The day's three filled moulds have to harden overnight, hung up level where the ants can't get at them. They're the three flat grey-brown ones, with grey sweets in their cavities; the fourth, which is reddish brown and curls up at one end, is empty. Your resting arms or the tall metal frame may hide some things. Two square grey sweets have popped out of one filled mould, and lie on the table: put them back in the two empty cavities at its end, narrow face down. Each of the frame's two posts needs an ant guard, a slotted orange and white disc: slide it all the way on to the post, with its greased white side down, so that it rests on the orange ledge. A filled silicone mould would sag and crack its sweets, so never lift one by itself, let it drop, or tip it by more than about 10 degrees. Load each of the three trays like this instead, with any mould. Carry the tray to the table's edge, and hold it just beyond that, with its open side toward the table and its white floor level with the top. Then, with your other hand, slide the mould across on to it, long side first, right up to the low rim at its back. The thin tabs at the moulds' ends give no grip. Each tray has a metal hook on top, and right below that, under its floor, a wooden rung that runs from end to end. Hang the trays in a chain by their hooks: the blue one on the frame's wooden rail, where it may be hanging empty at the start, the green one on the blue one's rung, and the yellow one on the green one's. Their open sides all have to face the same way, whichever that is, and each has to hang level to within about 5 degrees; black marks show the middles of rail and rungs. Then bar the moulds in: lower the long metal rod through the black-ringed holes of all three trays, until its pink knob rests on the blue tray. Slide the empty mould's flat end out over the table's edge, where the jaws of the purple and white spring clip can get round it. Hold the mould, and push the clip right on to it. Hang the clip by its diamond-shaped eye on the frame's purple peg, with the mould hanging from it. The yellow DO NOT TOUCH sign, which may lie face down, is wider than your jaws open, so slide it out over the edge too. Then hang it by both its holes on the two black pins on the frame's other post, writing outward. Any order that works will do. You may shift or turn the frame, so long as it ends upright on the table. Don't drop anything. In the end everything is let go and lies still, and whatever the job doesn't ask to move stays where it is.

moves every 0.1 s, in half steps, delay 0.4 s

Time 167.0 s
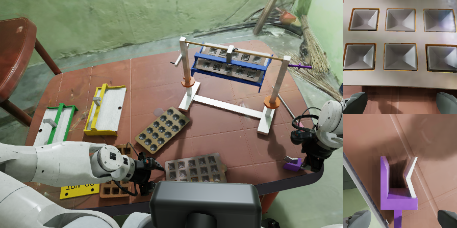C555 R581696328491600504533499595055e604574276 L463710323557582506512499401057e386594292

hold
hold
hold
hold
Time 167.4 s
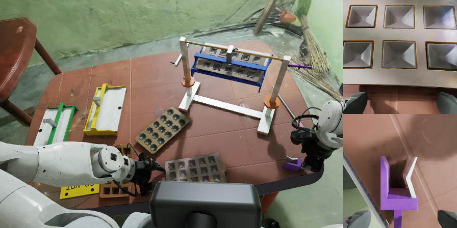C555 R581696328491600504533499595055e604574276 L463711323557582506512499401057e387594293

L513500502
L523500504
L529500501
L530500499
L531500501
L531500501
L518500499
L518500499
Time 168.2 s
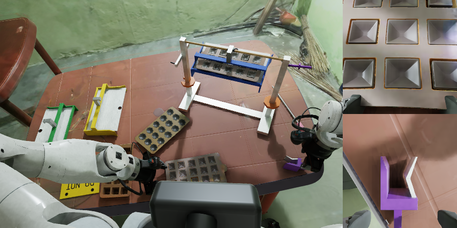C555 R581696328491600504533499595055e604574276 L467711324556582506512500401057e389595297

L527500501
L531498502
L524498500
L524500500
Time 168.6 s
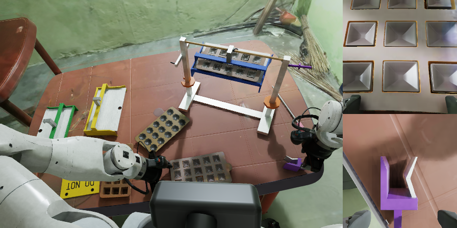C555 R581696328491600504533499595055e604574276 L472711325556582506512499401057e392595301

L529500501
L531500501
L523500502
L523500502
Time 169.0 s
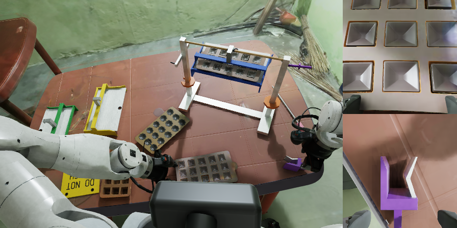C555 R581696328491600504533499595055e604574276 L477711326556582506512499401057e395596304

L527500503
L531500502
L523500502
L523500502
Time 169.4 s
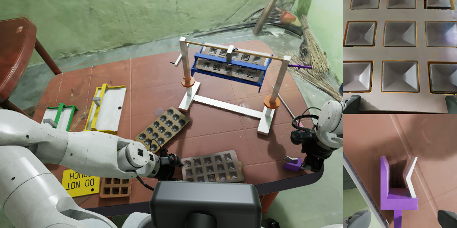C555 R581696328491600504533499595055e604574276 L483711326557582506512499401057e398597308

L527500503
L529498503
L523498502
L523500502
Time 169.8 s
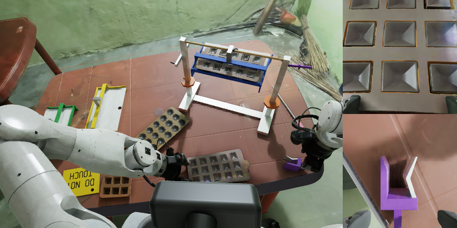C555 R581696328491600504533499595055e604574276 L488711326557582506512499401057e402598311

L527500503
L529500505
L523500504
L523500502
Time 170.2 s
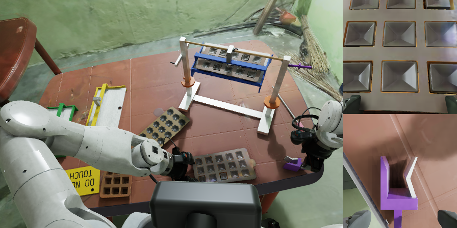C555 R581696328491600504533499595055e604574276 L493711327557582506512499401057e405599314

L527500501
L531500502
L523500504
L523500504
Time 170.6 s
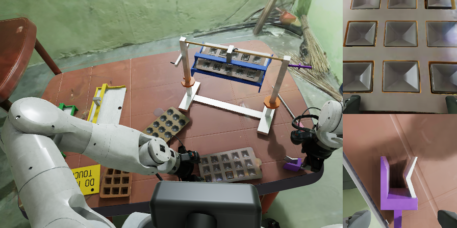C555 R581696328491600504533499595055e604574276 L498711328557582506512499401057e409600317

L525500504
L529498503
L523500504
L513500502
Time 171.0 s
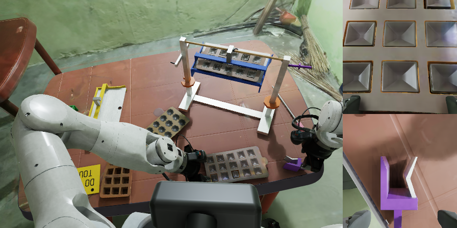C555 R581696328491600504533499595055e604574276 L504711328557582506512499401057e413601319

hold
L496500499
L492500499
L494488499
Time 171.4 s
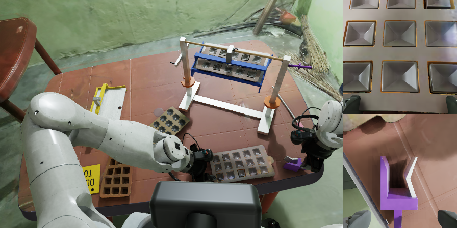C555 R581696328491600504533499595055e604574276 L509711329557582506512499401057e417602321

L496474499
L500468498
L500468500
L500468500
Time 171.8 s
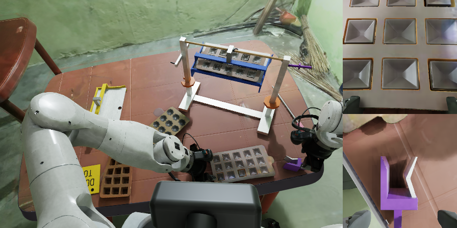C555 R581696328491600504533499595055e604574276 L508711329557582506512499401057e416602321

L500468500
L500472500
L500484500
L500496498
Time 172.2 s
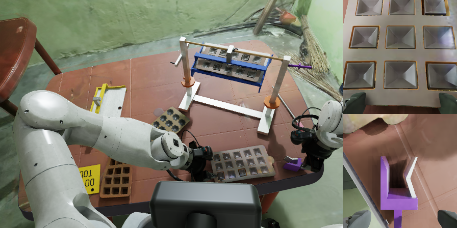C555 R581696328491600504533499595055e604574276 L508705329556582506512499401057e414598319

hold
hold
hold
hold
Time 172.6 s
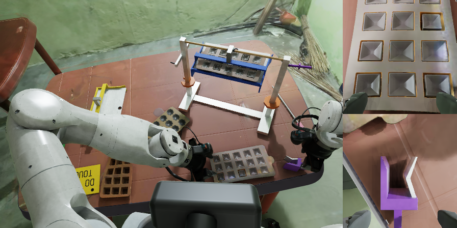C555 R581696328491600504533499595055e604574276 L508701329557582506512500401057e413596318

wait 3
L491498508500496498500e489502494
L470494528497490496500e464508480
L443492553495482495500e438514460
L416492572493472493500e418520442
L390492575492466491500e409524423
L372494566492464491500e410526409
L367498551490464492500e422526405
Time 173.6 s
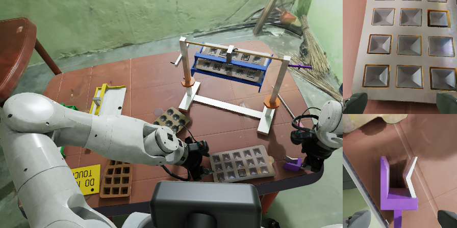C555 R581696328491600504533499595055e604574276 L505701331558582507515498401057e410596317

L376502535491468494500e439524411
L398504523493476495500e458520426
L437502510495484497500e475512454
L474502503498494498500e491504481
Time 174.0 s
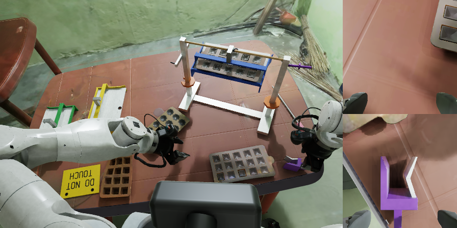C555 R581696328491600504533499595055e604574276 L481698346560578516539489408057e390601299

L496500501
hold
hold
hold
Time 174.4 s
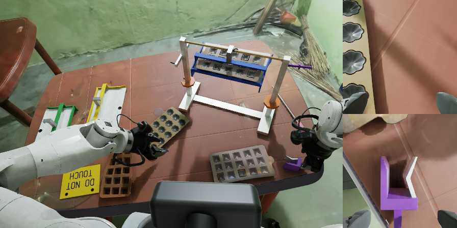C555 R581696328491600504533499595055e604574276 L464699350560577522551484416057e382605286

hold
L474496523504492501500e496500491
L399478581513472506500e485504462
L292452642522444508500e472510426
L195426655528422509500e472518399
L294450586517450505500e484514434
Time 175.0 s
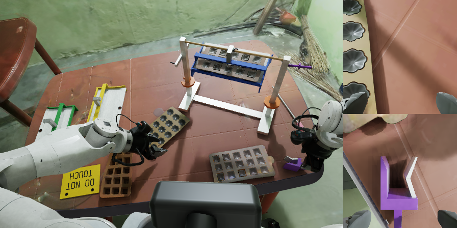C555 R581696328491600504533499595055e604574276 L463699350560577522551483416057e382605286

L266450545515444503500e489518429
L182434517518424501500e493532404
L254460498513442502500e495528428
L304472464509452496500e502530443
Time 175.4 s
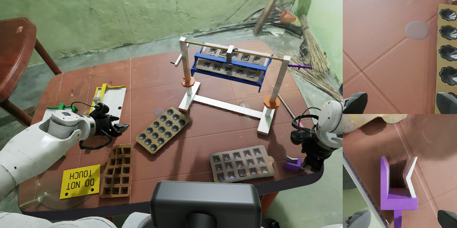C555 R581696328491600504533499595055e604574276 L421689375542574553580498440057e377608270

L292472440511448494500e507532438
L313490432507452495500e506530446
L434496471504482497500e503512481
L489496496
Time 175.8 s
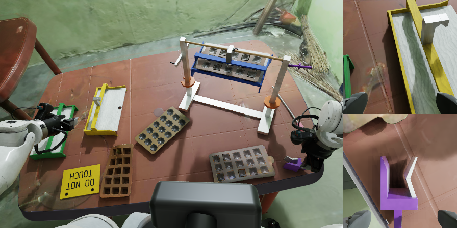C555 R581696328491600504533499595055e604574276 L373679377516568572597502476057e376612256

hold
hold
hold
hold
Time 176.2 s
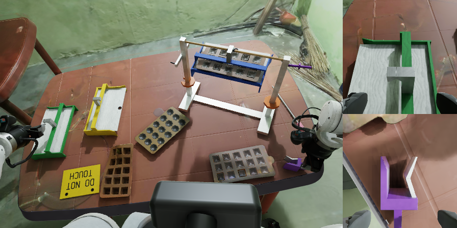C555 R581696328491600504533499595055e604574276 L346677368500565576600500500057e377616248

hold
L500508510
L499516518
L498518523
L496518523
L497510515
L498510513
L499512516
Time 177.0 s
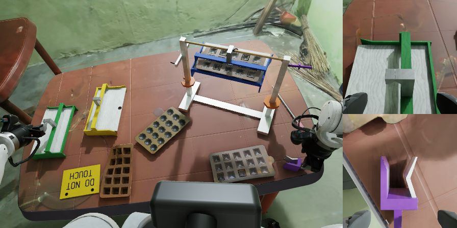C555 R581696328491600504533499595055e604574276 L346679370500564577600500500057e376615251

L499512518
L497512515
L496512513
L498512511
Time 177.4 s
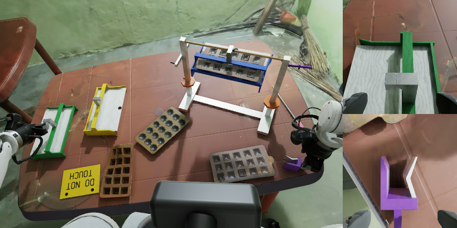C555 R581696328491600504533499595055e604574276 L346681374500564577600500500057e376613256

L498510511
L497510509
L497508509
L499508508
